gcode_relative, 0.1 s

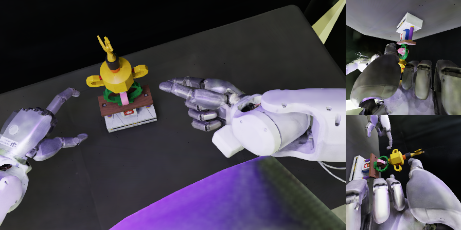R 451 -64 232, 49 87 2, -41 21 89, 67, tips -38 -57 204, -35 -134 202, -14 -76 99, 6 -79 90, 22 -88 79. L 509 135 139, 25 -70 -67, 85 -18 50, 83, tips -57 51 198, -55 148 198, -18 73 100, 1 74 93, 22 80 85. Camera 187 29 789, 35 -14 -93, -37 -93 0

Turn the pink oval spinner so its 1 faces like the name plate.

T1 G91 G1 X-0.7 Y1.7 Z-5.1 A2.2 B2.4 C-2.2 S74.2
T1 M100 (thumb) -0.6 1.7 0.0
T1 M100 (index) -0.5 -1.1 0.0
T2 G91 G1 X0.0 Y0.0 Z0.0 A0.0 B0.0 C0.0 S85.3
